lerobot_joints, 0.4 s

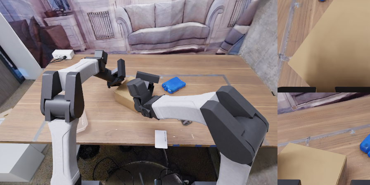R joints 43 109 67 11 44 32, 428 12 97, 93 -8 -36, -15 -98 -15, 16. L joints -4 129 107 -41 38 78, 528 142 64, 32 -64 -70, -93 -9 -35, 0. Camera -62 24 622, 69 1 -72, 1 -100 -1
{"right_j1.pos": 43.2, "right_j2.pos": 108.8, "right_j3.pos": 67.3, "right_j4.pos": 10.9, "right_j5.pos": 44.0, "right_j6.pos": 31.9, "right_grip.pos": 21, "left_j1.pos": -4.1, "left_j2.pos": 128.7, "left_j3.pos": 106.9, "left_j4.pos": -40.7, "left_j5.pos": 37.7, "left_j6.pos": 78.3, "left_grip.pos": 0}

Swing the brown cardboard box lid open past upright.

{"right_j1.pos": 43.7, "right_j2.pos": 107.7, "right_j3.pos": 74.5, "right_j4.pos": 4.1, "right_j5.pos": 44.3, "right_j6.pos": 34.4, "right_grip.pos": 21, "left_j1.pos": -5.1, "left_j2.pos": 126.1, "left_j3.pos": 105.4, "left_j4.pos": -39.8, "left_j5.pos": 37.1, "left_j6.pos": 77.1, "left_grip.pos": 0}
